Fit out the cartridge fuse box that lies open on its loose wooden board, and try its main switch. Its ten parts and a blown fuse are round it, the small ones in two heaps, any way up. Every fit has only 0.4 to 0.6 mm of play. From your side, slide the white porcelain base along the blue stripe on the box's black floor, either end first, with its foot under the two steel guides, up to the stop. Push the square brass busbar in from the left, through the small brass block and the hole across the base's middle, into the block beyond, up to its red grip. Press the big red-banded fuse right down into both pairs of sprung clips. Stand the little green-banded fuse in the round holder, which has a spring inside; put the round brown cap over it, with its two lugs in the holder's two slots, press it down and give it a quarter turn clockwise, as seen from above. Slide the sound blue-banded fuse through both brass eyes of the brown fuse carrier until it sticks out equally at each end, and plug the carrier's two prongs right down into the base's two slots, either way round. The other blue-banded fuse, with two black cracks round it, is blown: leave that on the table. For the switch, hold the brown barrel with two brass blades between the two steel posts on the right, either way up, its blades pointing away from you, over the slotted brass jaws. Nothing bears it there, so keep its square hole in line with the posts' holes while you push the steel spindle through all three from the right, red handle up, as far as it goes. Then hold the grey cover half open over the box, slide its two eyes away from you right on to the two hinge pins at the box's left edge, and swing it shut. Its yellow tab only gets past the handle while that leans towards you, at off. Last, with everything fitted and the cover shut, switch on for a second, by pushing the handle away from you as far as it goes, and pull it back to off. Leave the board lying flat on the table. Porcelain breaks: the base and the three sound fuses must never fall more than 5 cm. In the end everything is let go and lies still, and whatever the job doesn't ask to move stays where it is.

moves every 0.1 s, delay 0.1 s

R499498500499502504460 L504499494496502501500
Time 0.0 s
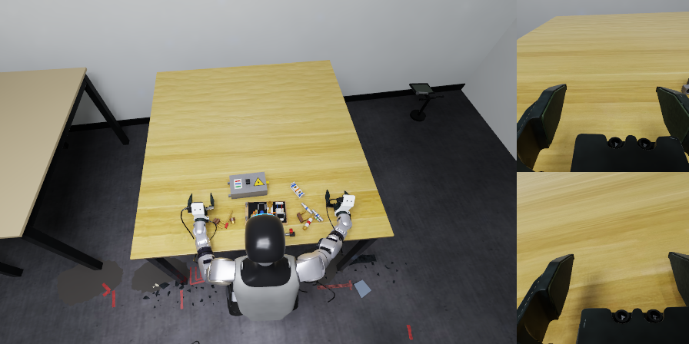C558 R585791404500515599599515497082e561764326 L429783396492499600600505508082e447776308

R498495499497505509460 L507498488492505501500
R493490500495508518470 L514495478486509502500
R490485502495512524489 L519492472482512502500
R487484501494514528500 L526491466478514502500
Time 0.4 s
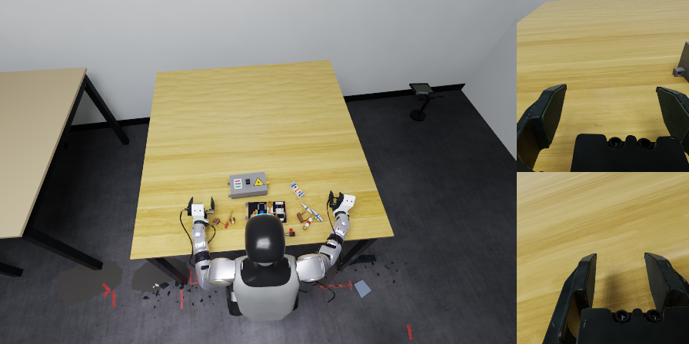C558 R584791403506521597596526489040e560768321 L431784390498512599600508501082e444775302

R486485498493515530500 L529490463476515502500
R484489496491515532500 L528490460474516502500
R483492495491516532500 L526492458474515503500
R482492496491516532500 L525494457473515503500
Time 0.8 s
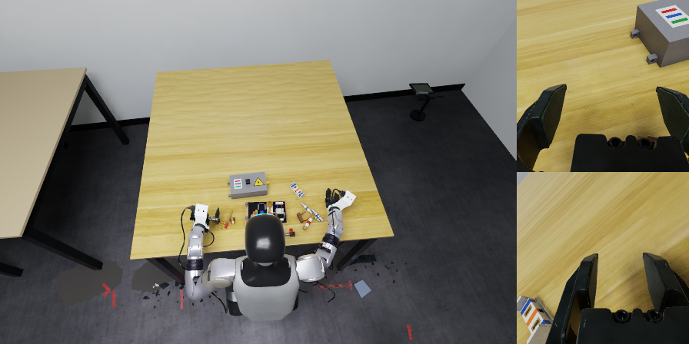C558 R579788403515536592577554466038e555772320 L440780378515541590598509480082e436769295

R483490496492516531500 L524495455473515503500
R482494495491515532500 L520496459475513503500
R480495494491514532500 L517497463478511502500
R481495494492515531500 L511500471483507501500
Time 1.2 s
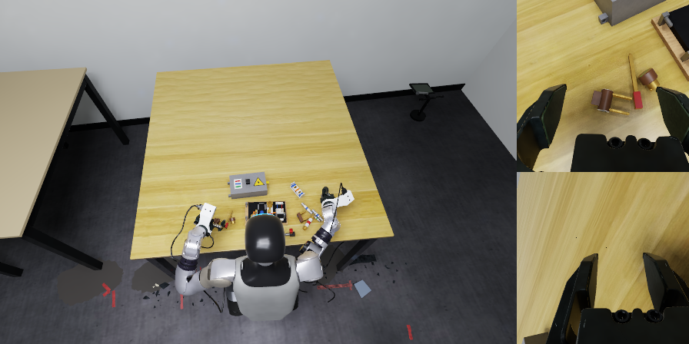C558 R573785402517553583543572445038e545772327 L449777364528565570592504460082e429762298

R479496495492514531500 L506501477486505502500e487481505
R479497496491515531500 L502501487492502501500
R479496496491515531500 L501499494496500499500
R478498496491515531500
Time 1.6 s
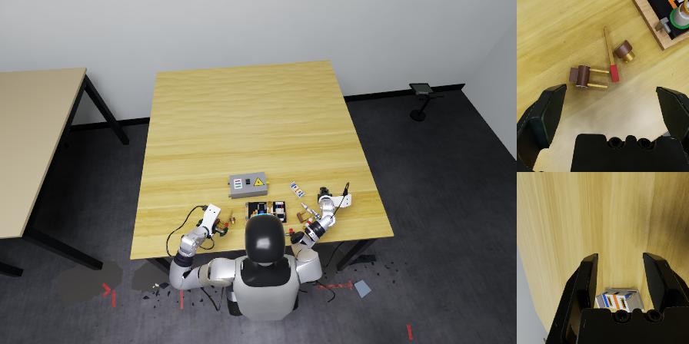C558 R567784400510568572503573431038e536767334 L452777357531576558588500453082e425757301

R479497497492515530500 L498499501e494489492
R478497498492515531500 L497499501e492485490
R478497498492515531500 L499498502
R476498499492515531500 L500498502
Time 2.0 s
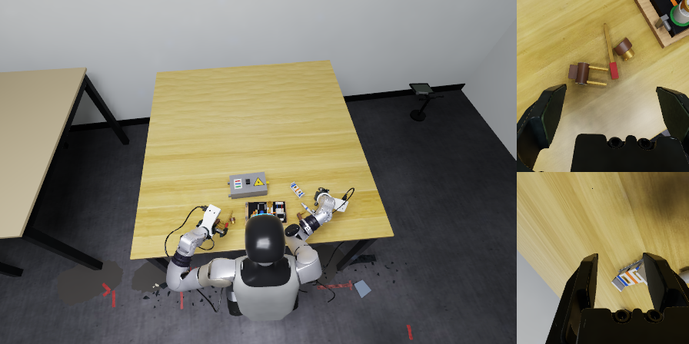C558 R562784397497578563462557427038e530762340 L452777357531576557589499454082e424754299

R476499499491514530500 L498499500
R477501499490514530500 L497500500e493484492
R478502499490514530500e493473514 L498500501e492481491
R481502500491512527500e495472513
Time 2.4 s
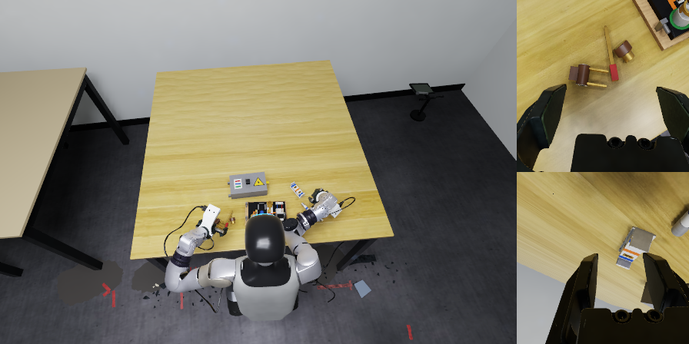C558 R555784396479580556431528434038e528755343 L452777357530576558589499454082e423753298

R485505499492510523500 L503499501
R490508498493507517500
R492504501496504511500 L499501498e496488495
R494499504499501505500 Le496488495
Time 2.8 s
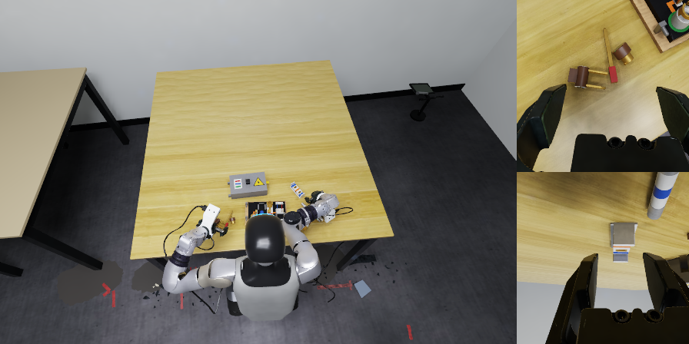C558 R552787395465577553417501444038e527749347 L452777357531575558589499454082e422750297

R495496505e500493503
R497494506501497499500
R498494505501497498500
R498494505501497497500
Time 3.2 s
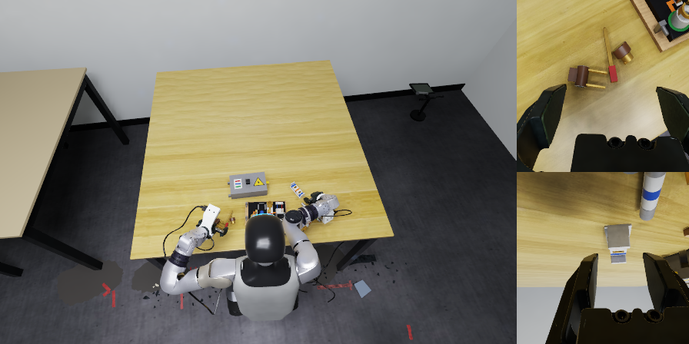C558 R551788395462577552416495446038e527747347 L452777357531575558589499454082e421748296

R497493505502497497500
R498494505502497497500
R499496503
R499498502
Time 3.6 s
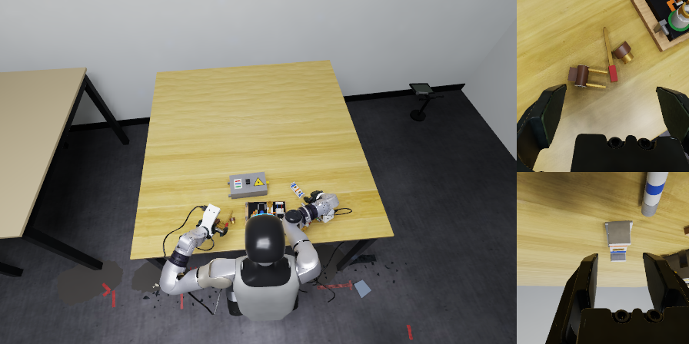C558 R551787395463577552417497445038e527747347 L452777357531575558589499454082e421748296

hold
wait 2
R496506505
R493510508
R492513509
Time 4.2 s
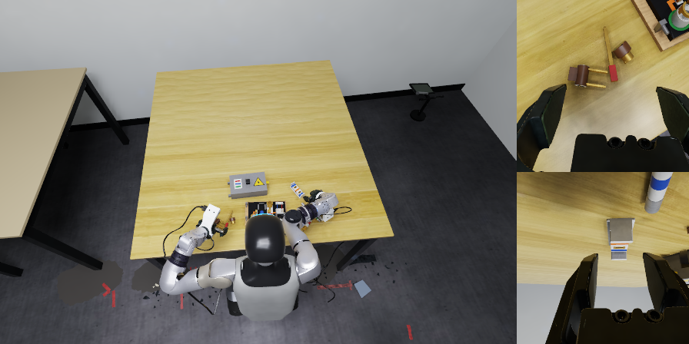C558 R550787397463577553417499444038e527747347 L452777357531575558589499454082e421748296

R494514506
R496513504
R497512503e503497502
R499510502e503496502
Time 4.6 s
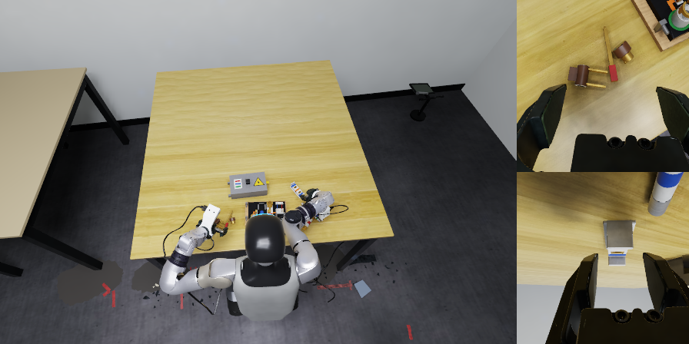C558 R548790400463576553418500443038e527748347 L452777357531575558589499454082e421748296

R498510501
R498509502
R499507502
R500507500
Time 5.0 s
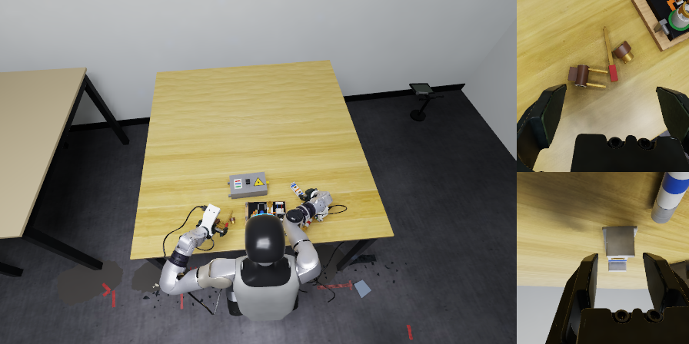C558 R547792402463576553418500443038e528747348 L452777357531575558589499454082e421748296

R500507499
R501505498
R502505497
R502504497
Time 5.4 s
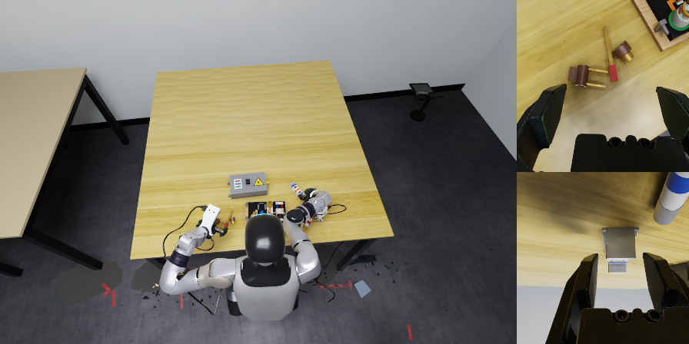C558 R546793402463576553418500443038e528747348 L452777357531575558589499454082e421748296

R502504497
R502504497498500500473
R502503498499500500473
R501502499499500500485
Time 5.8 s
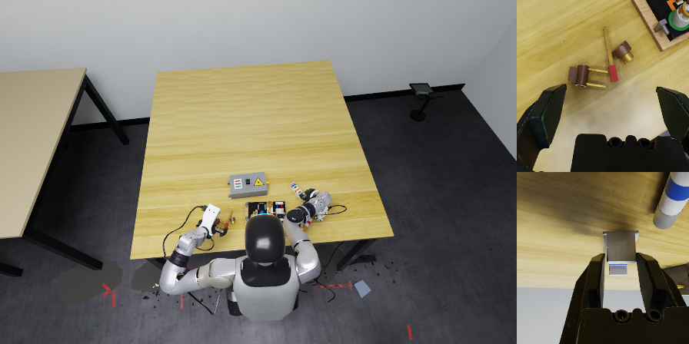C558 R547793402463577552418499443025e528747348 L452777357531575558589499454082e421748296

R500502499499500500489
R500502499499500500489
R500502499500500500489
hold
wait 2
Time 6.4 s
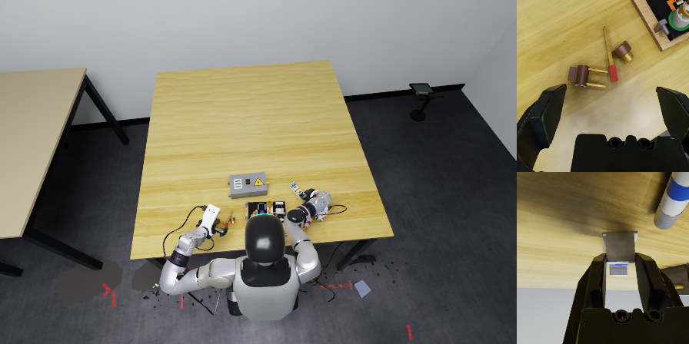C558 R547793402463577552418499443024e529747348 L452777357531575558589499454082e421748296

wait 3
R500494500
R500488500
R507480502501501496490
R514471506503501491490
R527457510505502483490
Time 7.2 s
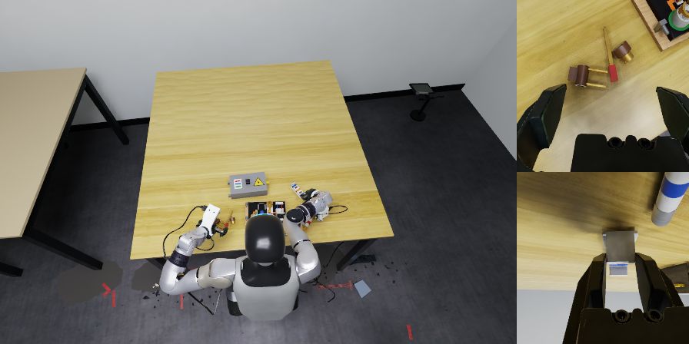C558 R548791401465578552417500444024e528746348 L452777357531575558589499454082e421748296

R537447512506503477490
R545437513507504471490
R550432512508505468490
R549428511509506467490e502473504
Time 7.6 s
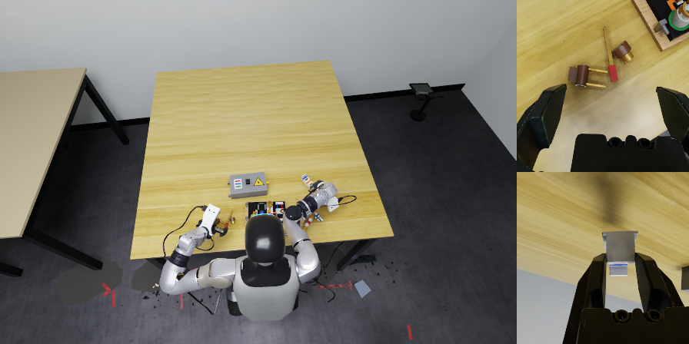C558 R560775405488581557418525448024e528740349 L452777357531575558589499454082e421748296

R547425510510506467490e504474503
R543423508510505466490
R541421507509505466490
R534416507510504466490
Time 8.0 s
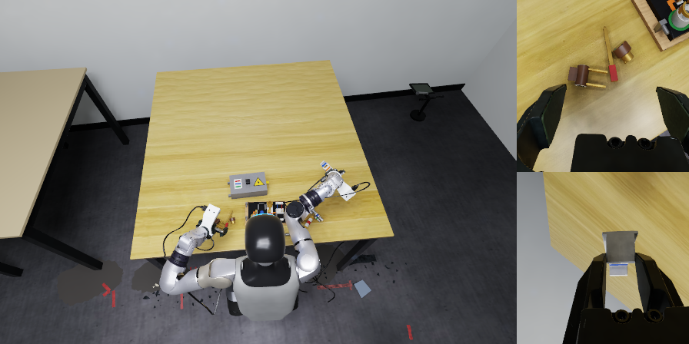C558 R576753408522573565430559458024e529733351 L452777357531575558589499454082e421748296

R530415506510503466490
R524413503511504467490
R519410500511504467490
R512409498511503467490
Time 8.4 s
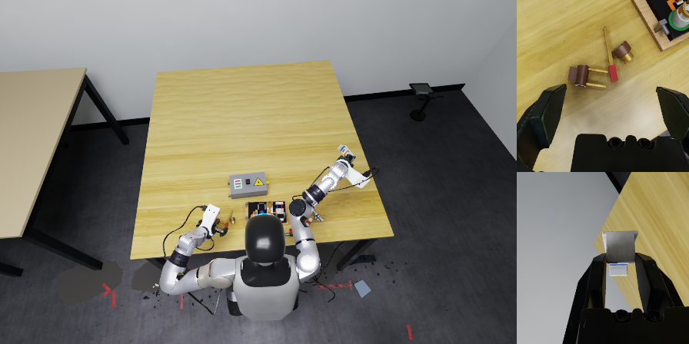C558 R587727410550551570456585469024e533727351 L452777357531575558589499454082e421748296

R510410496511504467490
R502410494511503467490
R496410493511503467490
R490411489511503467490
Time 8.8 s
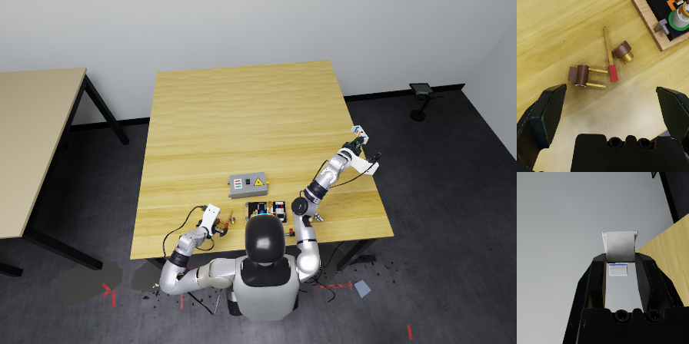C558 R590698409566520573490598482024e535720350 L452777357531575558589499454082e421748296

R484413488511503467490
R478414485511503467490
R474415484511503467490
R467421482511503467490
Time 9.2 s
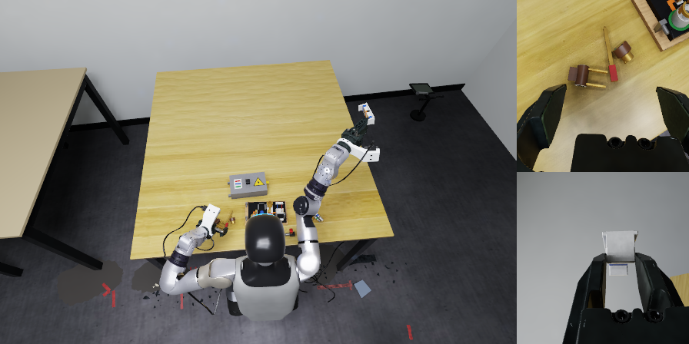C558 R584670406568484572528596495024e536714348 L452777357531575558589499454082e421748296

R460426481511503467490
R455430478511502467490
R453431476511502467490
R448438475511502467490
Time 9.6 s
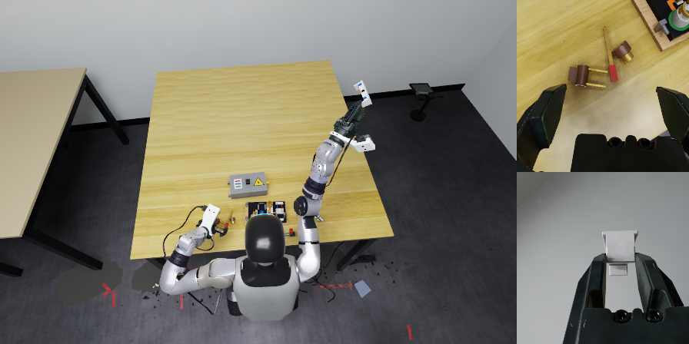C558 R571646400556450566563577506024e536707345 L452777357531575558589499454082e421748296

R443444475510503467490
R438452473511502467490
R435456472511502467490
R431463471511501466490
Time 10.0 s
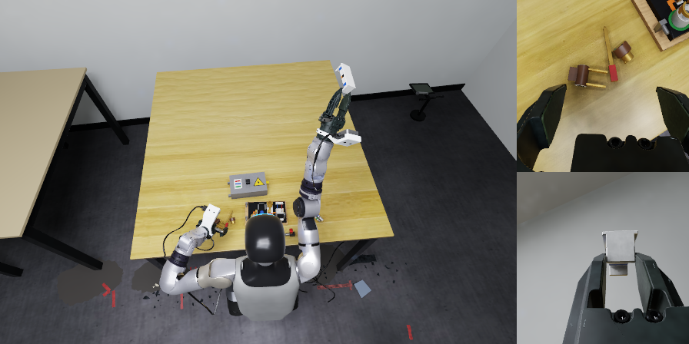C558 R550628393530424558589545512024e534702342 L452777357531575558589499454082e421748296

R429468471510502467490
R426478471510502466490
R425486471510502466490
R425494470510501466490
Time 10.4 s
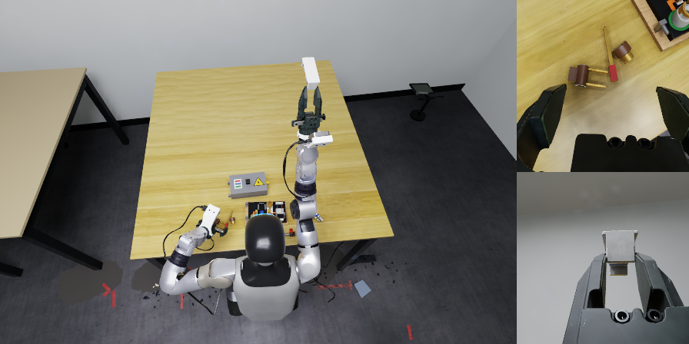C558 R528619386500413549599508514024e532699340 L452777357531575558589499454082e421748296

R426498470509501467490
R429508470509501467490
R430518472509501466490
R435526472509501466490
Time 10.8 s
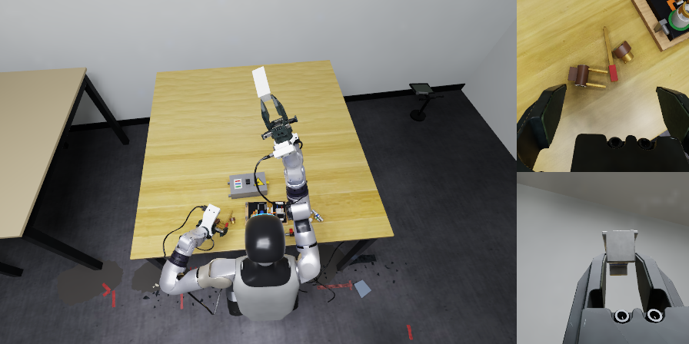C558 R500621378462417541592464512024e527699339 L452777357531575558589499454082e421748296

R438531474509502467490
R442538477508502467490
R444544478508502467490
R452551480507502467490
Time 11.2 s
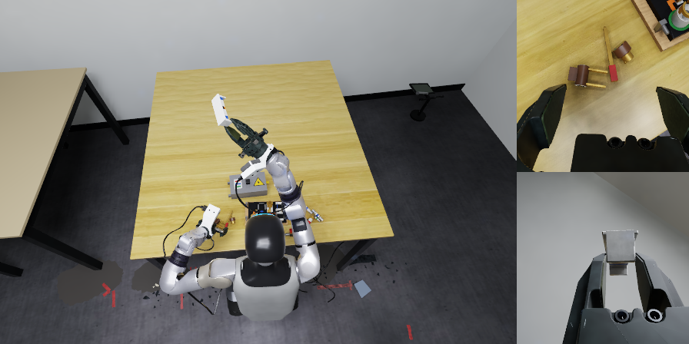C558 R476634370429438534567426506024e524703342 L452777357531575558589499454082e421748296

R458556482507503468490
R467560485507503469490
R471562486507503469490e506508506
R478564488507503469490e508508505
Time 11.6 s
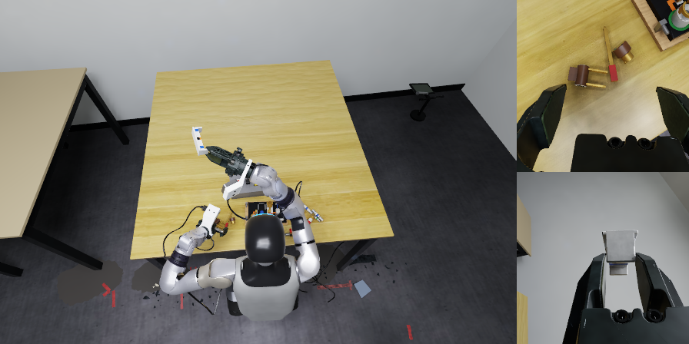C558 R457660364409476533524403496024e524709345 L452777357531575558589499454082e421748296

R483566489506503469490
R492569491505503470490
R500567493505504471490
R509565496506505472490
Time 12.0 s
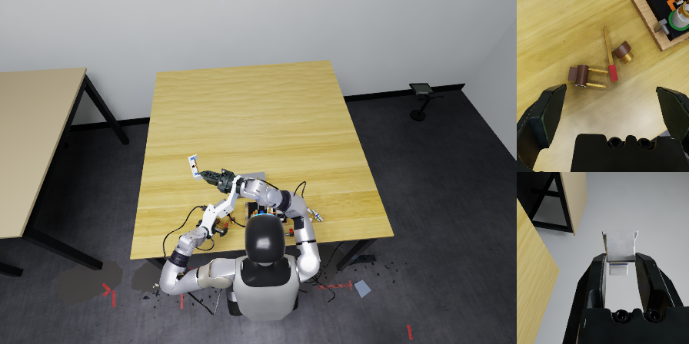C558 R451685362407510535486402489024e526712346 L452777357531575558589499454082e421748296

R512564495506504472490
R519562498506505473490
R521561498507505473490
R527559498507505474490
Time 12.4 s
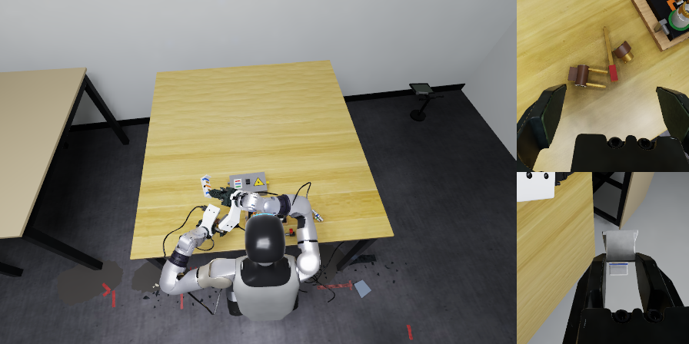C558 R456717361423547542443419485024e530717349 L452777357531575558589499454082e421748296

R531557499507505475490
R536554500506505475490
R537552500507505476490
R523528501505503486490e509495499
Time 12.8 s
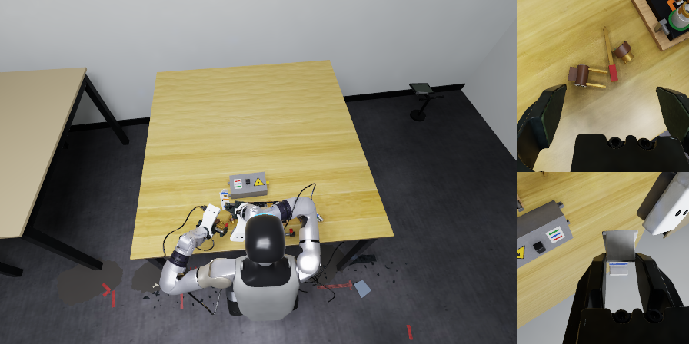C558 R469742361448569550416448485024e534720350 L452777357531575558589499454082e421748296

R508504501504501497490e505492498
R498490501502500504490
R494488499501499506490
R494486500501500506490
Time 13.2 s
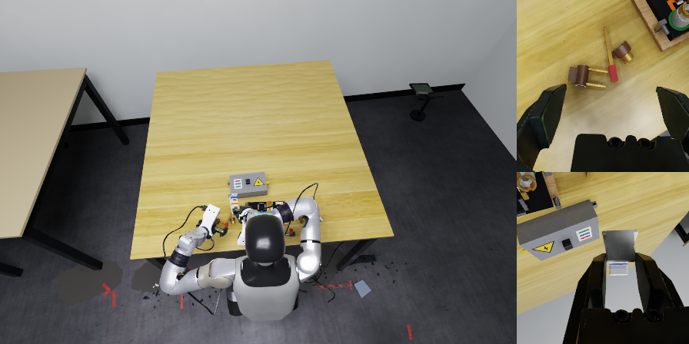C558 R474750361458573553410459485024e536720350 L452777357531575558589499454082e421748296

R494486500501500506490
R495487500501500505490
R497491500501500504490
R498495501
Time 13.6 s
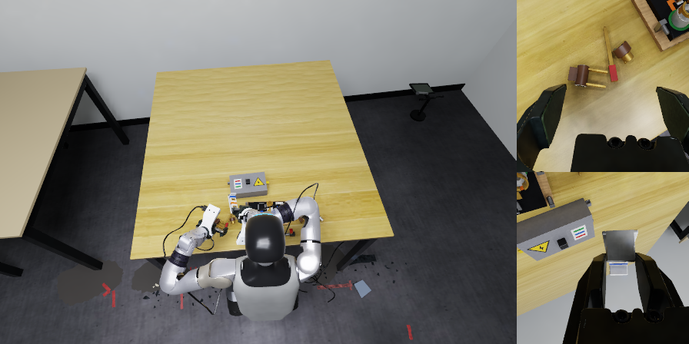C558 R473747361455571553412456484024e536720350 L452777357531575558589499454082e421748296

R499497501
hold
hold
hold
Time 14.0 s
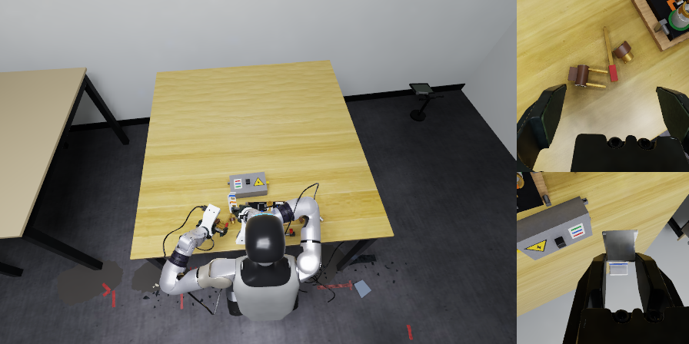C558 R473746361454571554412454485024e536720350 L452777357531575558589499454082e421748296

R517522500502502489490
R535545500503504479490
R549560499504505473490
R554564498504505472490e503504501
R548557498504504476490e499502500
